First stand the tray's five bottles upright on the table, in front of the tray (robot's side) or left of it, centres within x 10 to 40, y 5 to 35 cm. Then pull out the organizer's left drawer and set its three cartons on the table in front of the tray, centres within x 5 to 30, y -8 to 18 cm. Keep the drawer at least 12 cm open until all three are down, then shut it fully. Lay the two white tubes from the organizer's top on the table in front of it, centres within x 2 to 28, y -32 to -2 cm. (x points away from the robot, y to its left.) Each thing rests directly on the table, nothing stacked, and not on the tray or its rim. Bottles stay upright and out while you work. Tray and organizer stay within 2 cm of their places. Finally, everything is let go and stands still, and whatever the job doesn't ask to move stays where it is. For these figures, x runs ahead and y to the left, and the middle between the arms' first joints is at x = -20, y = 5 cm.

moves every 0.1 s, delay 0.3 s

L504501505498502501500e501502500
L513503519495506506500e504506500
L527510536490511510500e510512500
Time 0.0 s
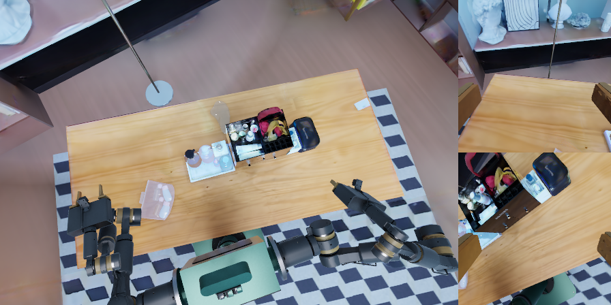C577 R604745274483581556590535475072e677728213 L368745268470536588594498533072e378786243

L542522551485518512500e514517500
L556536561481524512500e518521499
L566550562480527509500e520522498
L576564557479529506500e521524497
L582573547479530503500e522523496
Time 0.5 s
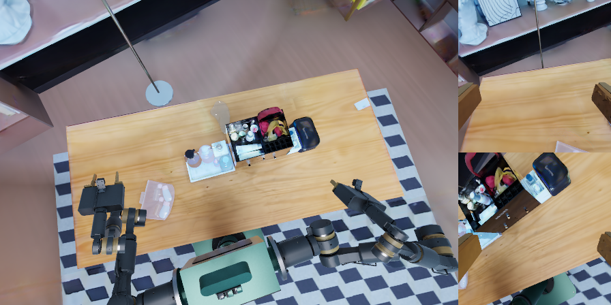C577 R604745274483581556590535475072e677728213 L383752287483550585598517509072e383791243

L581575533481529499500e522521495
L577571520483526495500e520519495
L565560510485520494500e516515495
L548545502489514495500e512511496
L527526500494508496500e507507497
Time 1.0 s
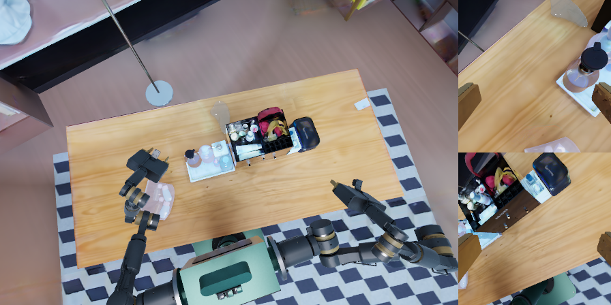C577 R604745274483581556590535475072e677728213 L426788312523578559585514449072e394802241

L510509500498503499500e502503499
hold
L499499501
hold
L499499501
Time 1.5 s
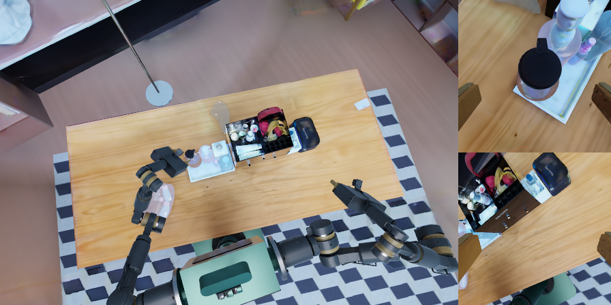C577 R604745274483581556590535475072e677728213 L444805314538583541574499433072e400808239

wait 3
L506513507e503507497
L519540517e509518491
L521547516e509521490
L510524505e504511494
L502506499
hold
hold
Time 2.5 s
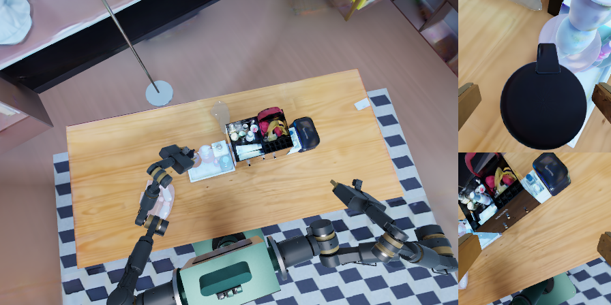C577 R604745274483581556590535475072e677728213 L450818319538583541574499433072e402812237

hold
L500500500500500500493
L500500500500500500493
L500500500500500500485
L500500500500500500485
L500500500500500500485
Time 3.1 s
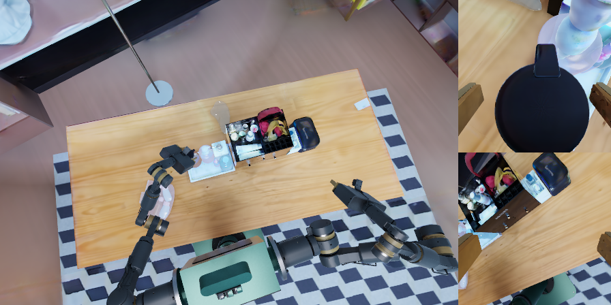C577 R604745274483581556590535475072e677728213 L451819320538583541574499433068e403813237

L500500500500500500485
L500500500500500500485
L500500500500500500485
L500500500500500500485
L500500500500500500493
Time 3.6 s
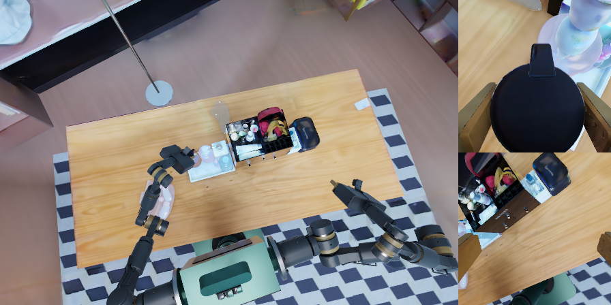C577 R604745274483581556590535475072e677728213 L451819320538583541574499433043e403813237

L500500500500500500493
L500489500500500500493
L500478500
L490477499
L480482497
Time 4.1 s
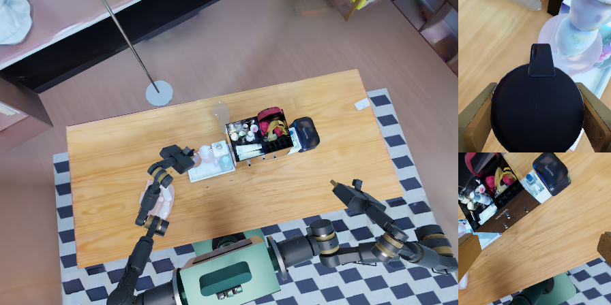C577 R604745274483581556590535475072e677728213 L450818319538583541574500433042e402812237

L477484496
L476483496
L485489498
L496497500
hold
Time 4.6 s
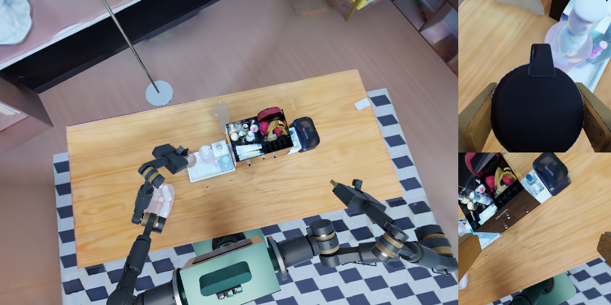C577 R604745274483581556590535475072e677728213 L444808318538583541574499433042e400807240

hold
L487505499e492505497
L454518495499502499490e472514488
L420529488498503499490e451521478
L402531481499502500490e441522470
L412523478501502500490e448517469
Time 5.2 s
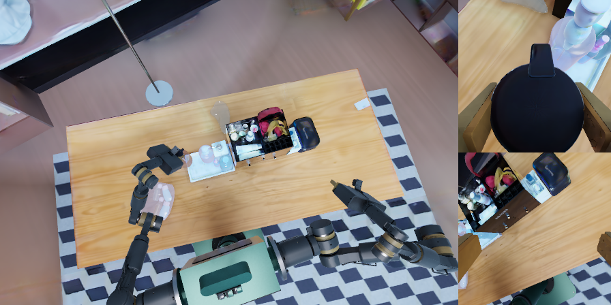C577 R604745274483581556590535475072e677728213 L436808317539582541573499431042e394808238

L442513483e466510478
L475505493e486504491
L496501499
hold
hold
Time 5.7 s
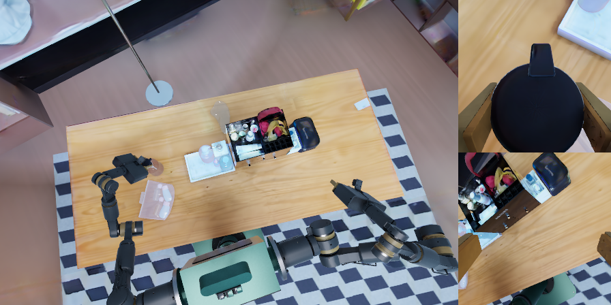C577 R604745274483581556590535475072e677728213 L397819307541583539570499429042e372816226

hold
L500503500
L500506500
L500506500
L500505500
L500503500501500500524
L500501500501500500524
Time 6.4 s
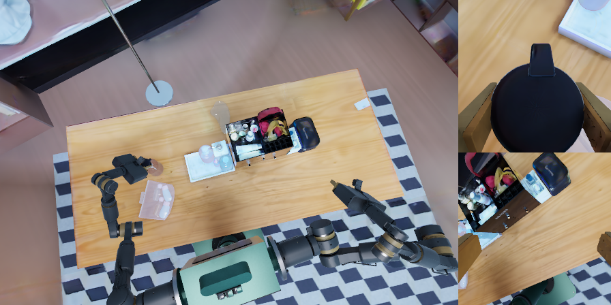C577 R604745274483581556590535475072e677728213 L397821307541582539570499429042e371817225

L500501499500500500516
L500500500500500500505
hold
hold
hold
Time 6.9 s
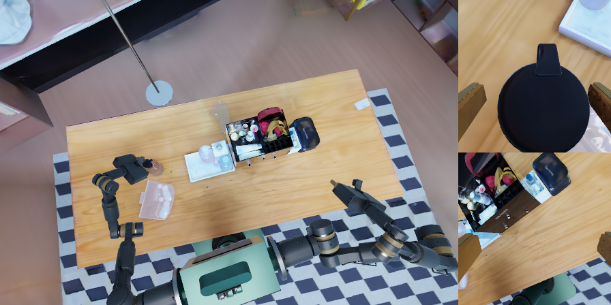C577 R604745274483581556590535475072e677728213 L397822307541582540570499429065e372817225

L500488500
L500475500
L509475502
L519479504
L513489503
L503497501
hold
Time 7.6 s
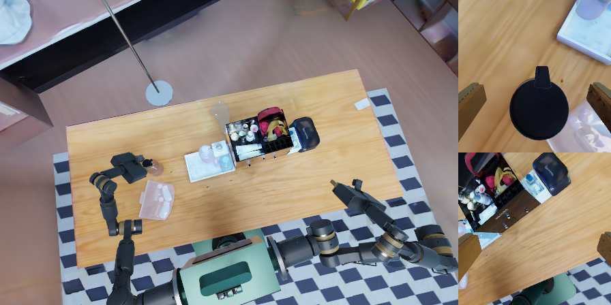C577 R604745274483581556590535475072e677728213 L399813308541582540570499429065e372813228

hold
L514500505499500500500e506497505
L548499516498500499500e521491514
L587496525498501499500e539485523
L614493524e551479527
L618491516501502501500e553476524
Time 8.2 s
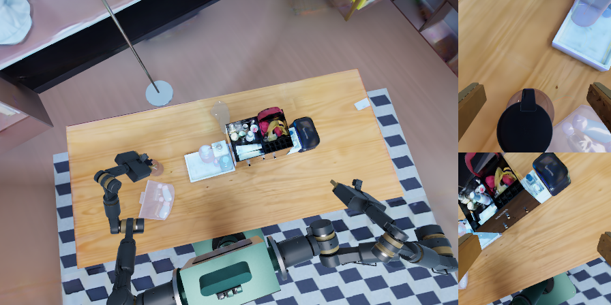C577 R604745274483581556590535475072e677728213 L407812310541582539571498429065e376811231

L600490507502502501500e547478518
L565492502e532484510
L526496500e514493504
L505499500
hold
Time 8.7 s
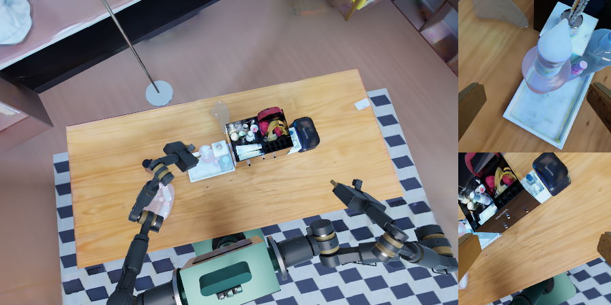C577 R604745274483581556590535475072e677728213 L460808320542582538569498428065e399801242

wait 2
L506512506e504504499
L517536516e511511496
L519541516e512512495
L509521506e506506498
L502505500
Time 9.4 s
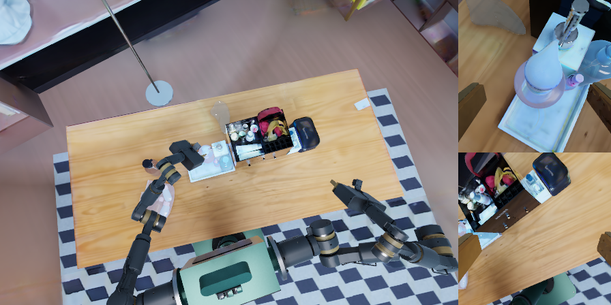C577 R604745274483581556590535475072e677728213 L465812323542582539570499428065e402800243

hold
hold
hold
L500500500501500501493
L500500500501500501493
L500500500500500500485
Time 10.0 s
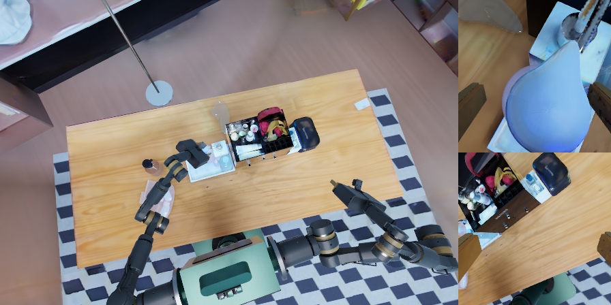C577 R604745274483581556590535475072e677728213 L469820326542582539570498428065e405803242

L499500500500500500485
L500500500500500500485
L500500500500500500485
L500500500500500500485
L500500500500500500485
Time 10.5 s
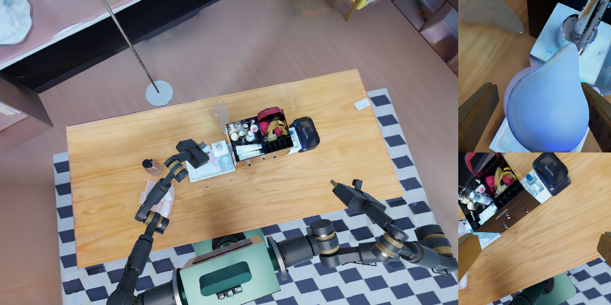C577 R604745274483581556590535475072e677728213 L469820326541582539569500428046e405803242

L500500500500500500485
L500500500500500500485
L500500500500500500485
L500500500500500500493
L500500500500500500493
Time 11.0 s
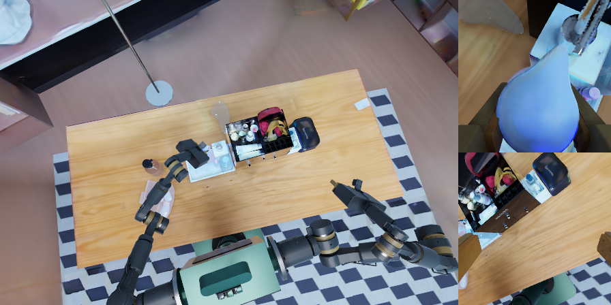C577 R604745274483581556590535475072e677728213 L469820326541582539569500428029e405803242

L500489500500500500493
L500478500
L493472484
L486471468
L485471464
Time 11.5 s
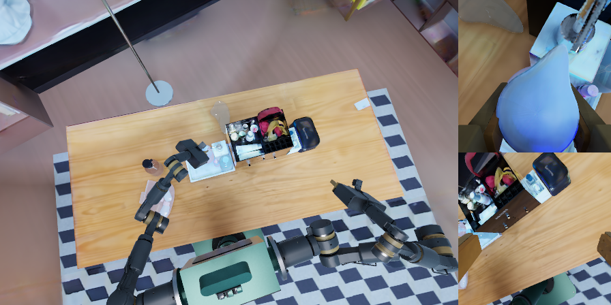C577 R604745274483581556590535475072e677728213 L469817325541583539569500428029e405802242

L483473463
L491484480
L497496497
L500500500
hold
